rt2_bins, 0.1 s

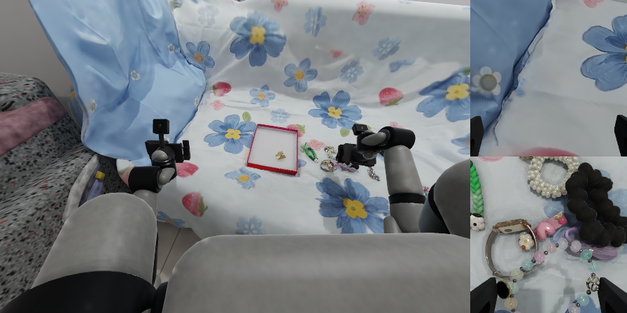R 531 -385 102, 50 -11 -86, -20 -98 1, 68. L 540 272 181, 93 1 -37, 1 -100 0, 89. Base. Camera 60 62 617, 69 -1 -72, -1 -100 1

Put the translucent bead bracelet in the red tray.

0 135 133 129 124 126 127 180 128 128 128 128 128 128 3 128 128 128
